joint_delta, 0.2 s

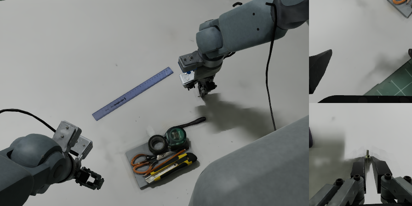R joints 4 77 -111 42 57 -17 -32, 497 -205 15, 0 0 -100, 99 -11 0, 11. L joints -18 -29 101 -105 -70 31 -2, 357 240 174, 15 -21 -97, -80 -60 0, 101. Camera 2 215 1124, 42 -21 -88, -44 -90 0

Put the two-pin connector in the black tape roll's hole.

R500502499499498502499489 L500500500500500500500501
